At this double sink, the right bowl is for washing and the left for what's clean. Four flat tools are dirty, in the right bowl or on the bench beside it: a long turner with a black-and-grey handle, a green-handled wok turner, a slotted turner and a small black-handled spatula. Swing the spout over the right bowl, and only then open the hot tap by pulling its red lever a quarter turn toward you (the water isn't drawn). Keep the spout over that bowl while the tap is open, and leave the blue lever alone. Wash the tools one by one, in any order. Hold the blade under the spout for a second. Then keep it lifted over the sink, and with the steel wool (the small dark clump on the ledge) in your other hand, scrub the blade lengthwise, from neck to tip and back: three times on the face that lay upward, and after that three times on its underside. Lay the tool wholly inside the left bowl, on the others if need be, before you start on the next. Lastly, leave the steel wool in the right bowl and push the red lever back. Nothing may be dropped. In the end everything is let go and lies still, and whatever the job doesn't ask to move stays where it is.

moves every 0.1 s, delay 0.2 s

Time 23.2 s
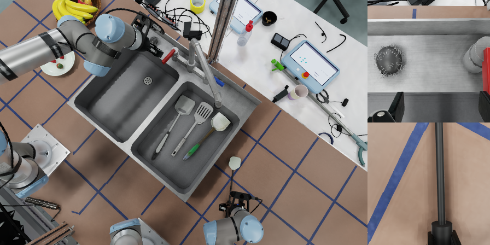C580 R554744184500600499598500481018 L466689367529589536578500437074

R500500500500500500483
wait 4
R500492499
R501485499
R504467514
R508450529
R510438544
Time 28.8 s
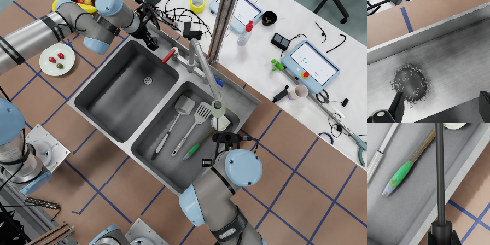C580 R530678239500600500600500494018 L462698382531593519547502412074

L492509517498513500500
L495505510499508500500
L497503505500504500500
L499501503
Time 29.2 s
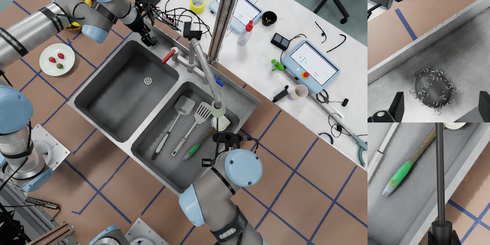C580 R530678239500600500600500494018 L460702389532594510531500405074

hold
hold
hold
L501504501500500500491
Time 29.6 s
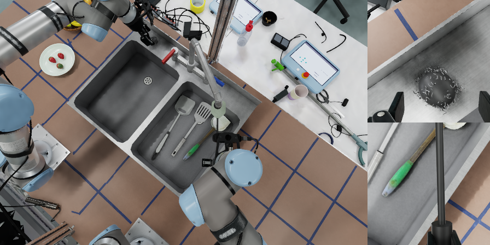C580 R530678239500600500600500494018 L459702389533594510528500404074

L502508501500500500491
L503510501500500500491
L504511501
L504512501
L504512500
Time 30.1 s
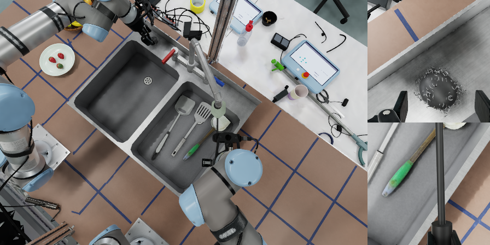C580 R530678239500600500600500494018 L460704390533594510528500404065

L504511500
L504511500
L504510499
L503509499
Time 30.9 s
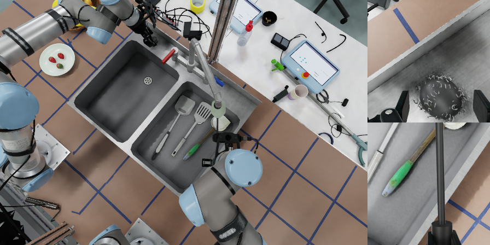C580 R530678239500600500600500494018 L461708391533594510528500404065

L502506499
L502505499
L502505499
L502505499
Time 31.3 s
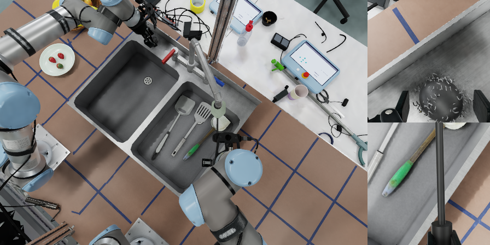C580 R530678239500600500600500494018 L461709391533594510528500404065

L502505499
L502505499
L502505499
L503505499
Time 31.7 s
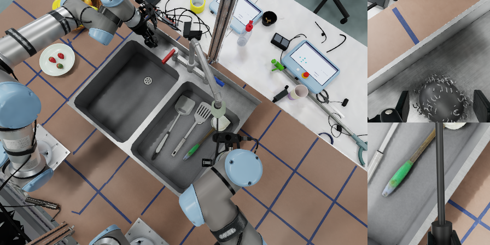C580 R530678239500600500600500494018 L462710391533594510528500404065

L503505499
L502504499
L502503499
L501502499
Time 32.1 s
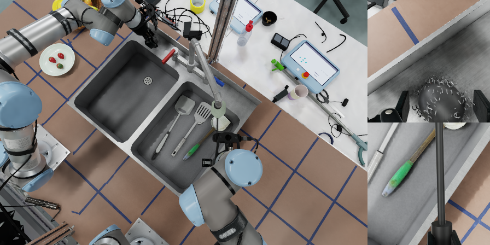C580 R530678239500600500600500494018 L462711391533594510528500404065

L501501499
hold
L501501498
L501501498
L501501498
L501501498
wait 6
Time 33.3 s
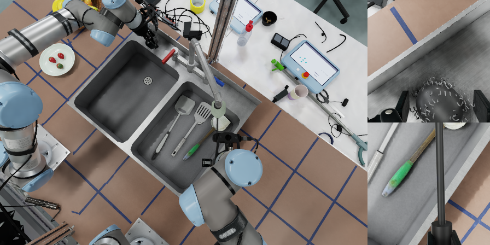C580 R530678239500600500600500494018 L462712391533594510528500404065

L500499501500500500460
L500499501500500500460
L500499501500500500460
hold
L500499501500500500460
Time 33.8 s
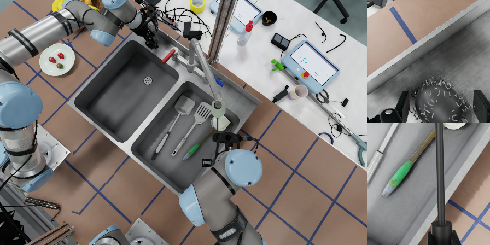C580 R530678239500600500600500494018 L462712390533594510528500404059

L500500501500500500460
L500500500500500500460
L500501500500500500460
L499501500
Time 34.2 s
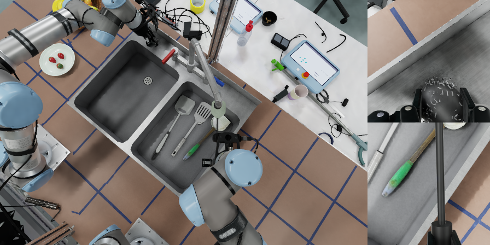C580 R530678239500600500600500494018 L462711391533594510528500404040

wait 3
L500493500
L500485500
L492474491
L486462482
L479454474
L474452467
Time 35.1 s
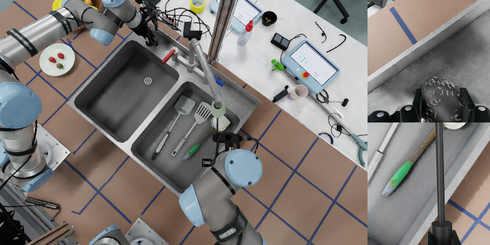C580 R530678239500600500600500494018 L462709390532594509528500404040

L471451465
L470450463
L476462471
L484473480
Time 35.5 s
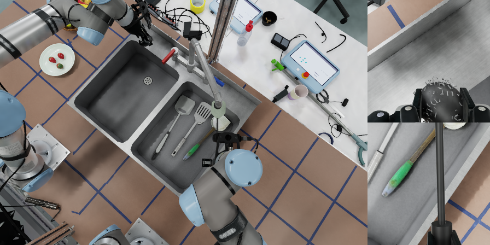C580 R530678239500600500600500494018 L456698383533594510528500404040

L490484489
L495491494
L497495497
L498497499
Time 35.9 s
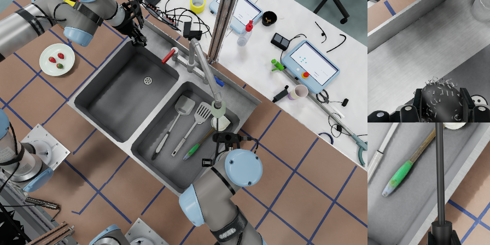C580 R530678239500600500600500494018 L452691377533594510528500404040

L499498499
L499498500
L499498500
L499498500
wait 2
L501498499
L504498494498498500490
L510496487496496500490
L516494477493493500490
L524491467491490500490
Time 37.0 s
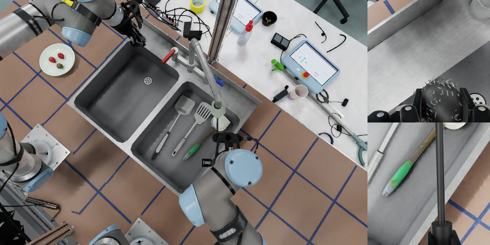C580 R530678239500600500600500494018 L451690377533594509529500404040

L529489456488487501490
L534487446486484502490
L537486437484482503490
L540484428483479504490
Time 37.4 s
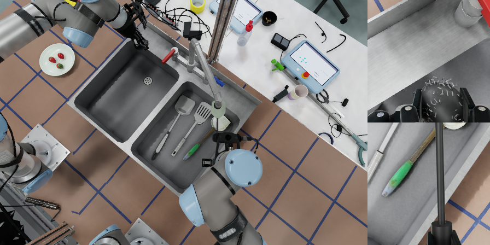C580 R530678239500600500600500494018 L456688370532595505536493407040

L541483420481477505490
L540481412480475507490
L538479406480474509490
L536478401480473510490
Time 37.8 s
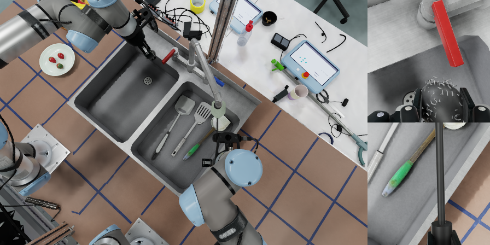C580 R530678239500600500600500494018 L465684353529596497551482416040

L532476397480472512490
L528475394481472514490
L524475393482472515490
L519474393483472517490
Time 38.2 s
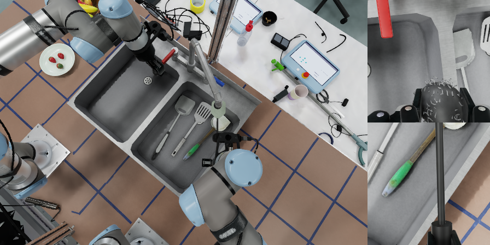C580 R530678239500600500600500494018 L474678327522596485572474436040

L514474394484472517490
L510474397486473518490
L505475401488474518490
L502476406490476518490
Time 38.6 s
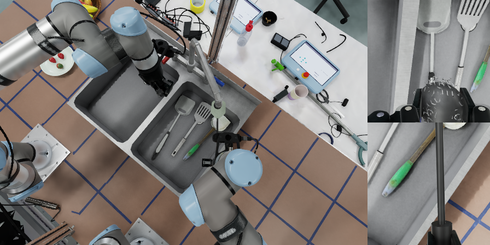C580 R530678239500600500600500494018 L478671302514596476588477458040

L499478413491477518490
L496480422493480517490
L495482431494482515490
L495485442495485513490
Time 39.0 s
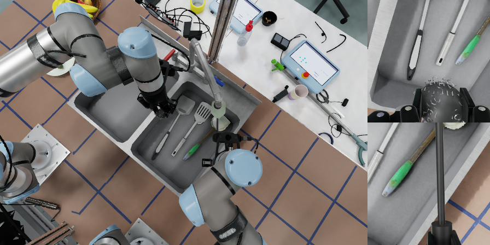C580 R530678239500600500600500494018 L478666282506595470596486476040

L495488454497488510490
L497492466498491508490
L498495478499494505490
L499498487499497503490
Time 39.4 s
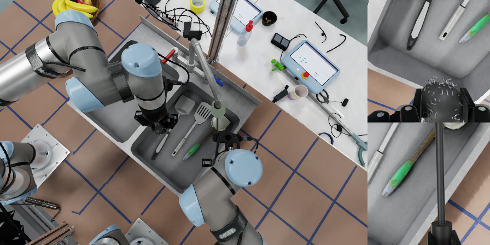C580 R530678239500600500600500494018 L476662267499594466600497491040

L500500493
L501501496
L501501498
L501501498
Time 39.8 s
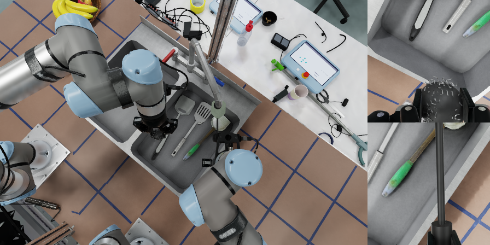C580 R530678239500600500600500494018 L476661264498594466600500493040

L501501499
L502501499
L502501499
L501501499
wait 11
R481496497
R436489487498501500490
R381483468495501501490
R390484469496501501490
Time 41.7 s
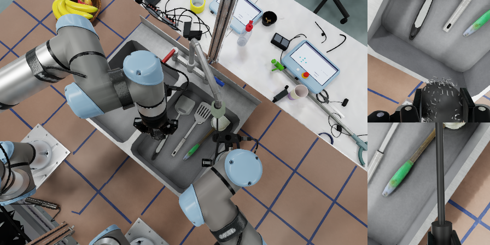C580 R529678239500600500600500494018 L476661263498594466600500493040

R361485450494501500490
R396491458495500500490
R388495446495500500490
R405499449495500499490
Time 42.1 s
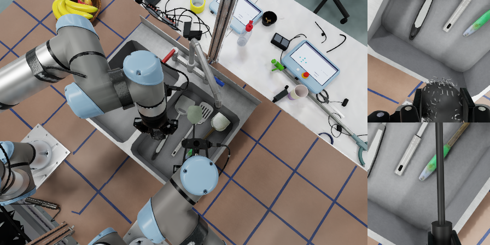C580 R502674232499600496600501493018 L476661263498594466600500493040

R429500459497500499490
R454501472
R475501484
R488501492
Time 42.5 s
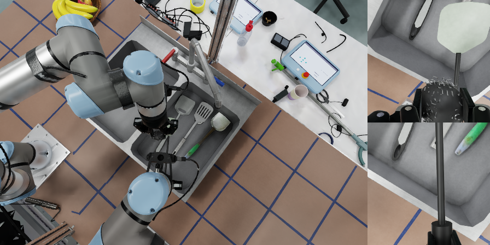C580 R478673221499600492600500493018 L476661263498594466600500493040

R494500496
R497500498
hold
hold
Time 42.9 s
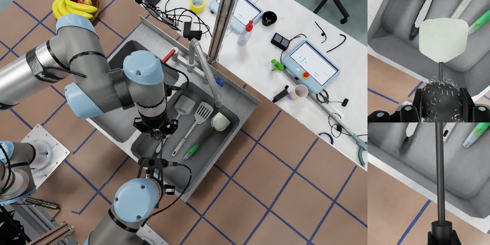C580 R474673218500600492600500493018 L476661263498594466600500493040

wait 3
L500506499
L501512497498500500490
L501517495
L501520494497500500490
L501521493496500500490
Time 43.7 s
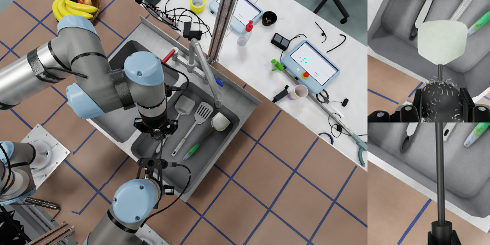C580 R474673217500600492600500493018 L476662263497594465600500493040

L500519494497500500490
L500519494497500500490
L500519494497500500490
L500520494496500500490
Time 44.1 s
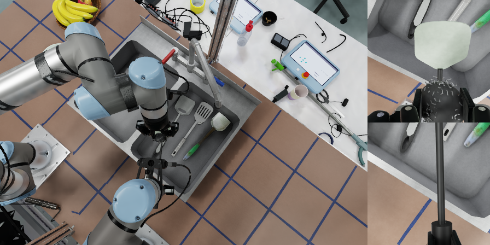C580 R474673217500600492600500493018 L476668261497593462600500493040

L500521494496500500490
L500522494496500500490
L501519495497500500490
L501519496495500500490
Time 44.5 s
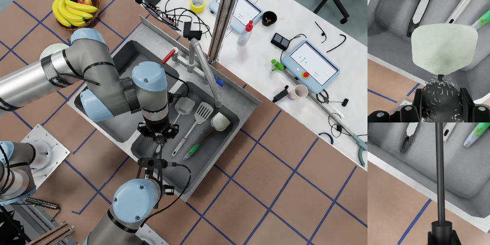C580 R474673217500600492600500493018 L476672260497592460600500493040

L501518497494500500490
L501513504494500500490
L501509511495500500490
L501504517497500500490
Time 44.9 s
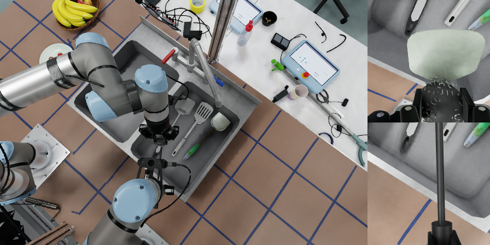C580 R474673217500600492600500493018 L476676259497590457600500493040

L501501521
L502499526
L502499528500500500490
L502498527
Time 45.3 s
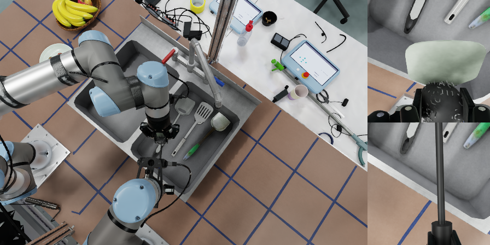C580 R474673218500600492600500493018 L476678262497589454600500493040

L502497523
L502497524499500500490
L502497525
L502497525
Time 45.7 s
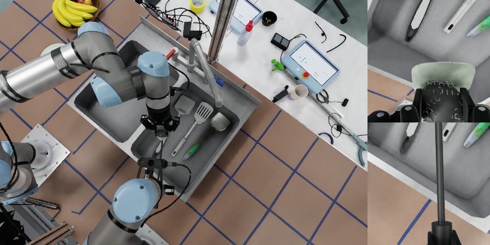C580 R474673218500600492600500493018 L477677268497588453600500493040

L502497524499500500490
L501498522
L501498521
L501500511499500501490
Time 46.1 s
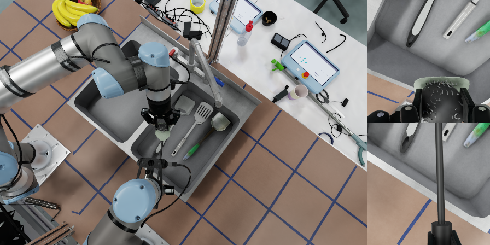C580 R474673217500600492600500493018 L477676273497588453600500493040

L500501503
L500502493
L500504486
L499505480499500500490
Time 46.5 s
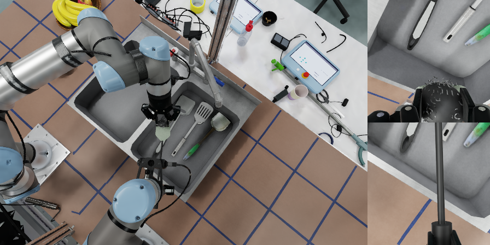C580 R474673217500600492600500493018 L477676276497588452600500493040

L499505476
L499504475
L499505476
L499505476499500500490
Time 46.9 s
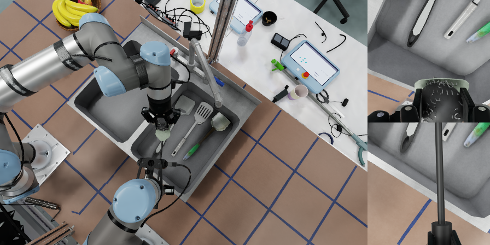C580 R474673217500600492600500493018 L477677271496587452600500493040

L499505476
L499505475
L499505475
L499505475
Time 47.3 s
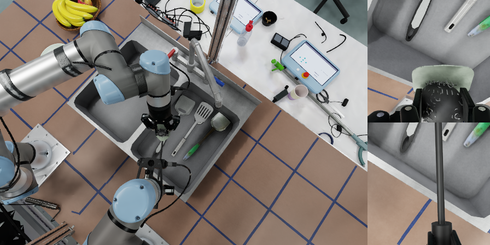C580 R474673217500600492600500493018 L477678267496587451600500493040

L499505475499500500490
L499503487
L500501499
L501499510
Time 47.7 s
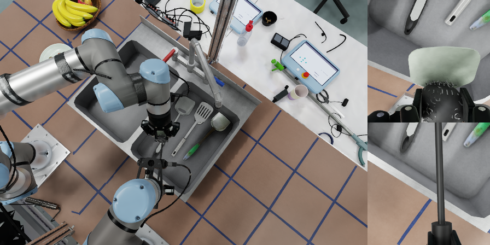C580 R474673217500600492600500493018 L476680260496587451600500492040

L501498517499500500490
L502497522
L502498522
L502498523
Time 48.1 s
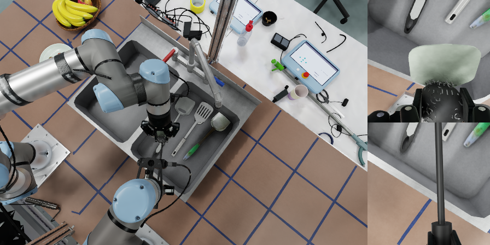C580 R474673217500600492600500493018 L476680262496587450600500492040

L502498524499499500490
L502499525
L502499525
L502499526
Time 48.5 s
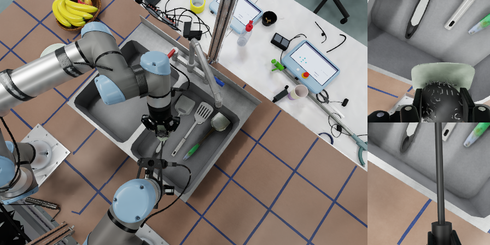C580 R474673217500600492600500493018 L477679267496586450600500493040

L502499524499500500490
L501499522
L501499520
L501500511
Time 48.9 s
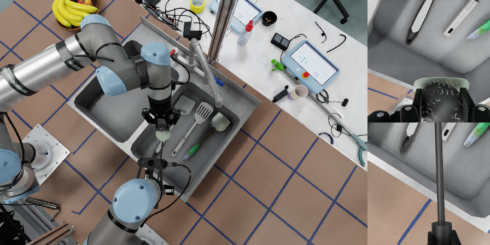C580 R474673217500600492600500493018 L477679273496586449600500493040

L500500502499500500490
L500502493
L500503486
L499504480
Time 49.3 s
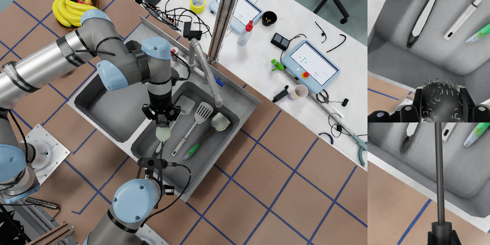C580 R474673217500600492600500493018 L477678276496586449600500493040

L499503476
L499504475499500500490
L499504476
L499504476
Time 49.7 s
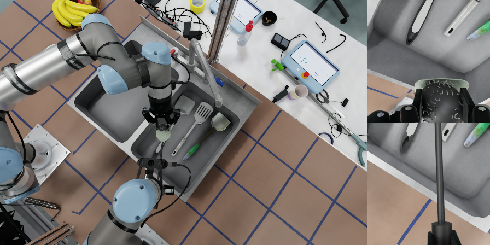C580 R474673217500600492600500493018 L477680271496585448600500493040

L499504475
L499504475
L499504475
L498504475499500500490
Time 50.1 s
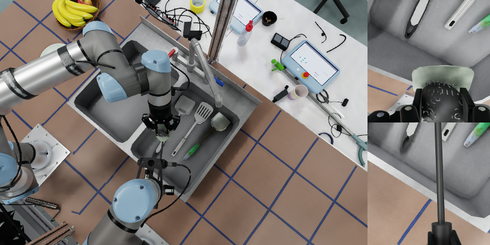C580 R474673217500600492600500493018 L477681266496585447600500493040

L498504475
L499502487
L500501499
L501499510
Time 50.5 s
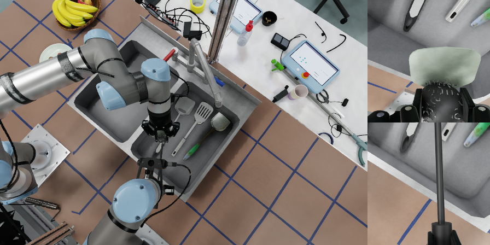C580 R474673217500600492600500493018 L476682261496585447600500493040

L502498517499500500490
L502498522
L502500522
L502500523
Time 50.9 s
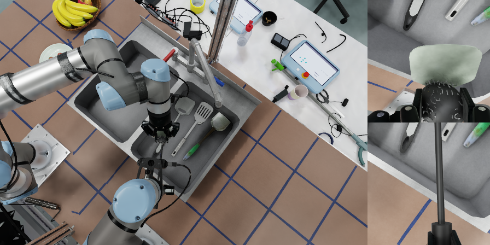C580 R474673218500600492600500493018 L476681261496584447600500493040

L502500524499500500490
L502500525
L502499525
L502499526
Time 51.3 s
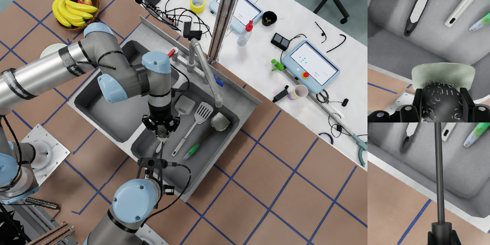C580 R474673218500600492600500493018 L477681267496584446600500493040

L502499524499500500490
L502500522
L501500520
L501501511
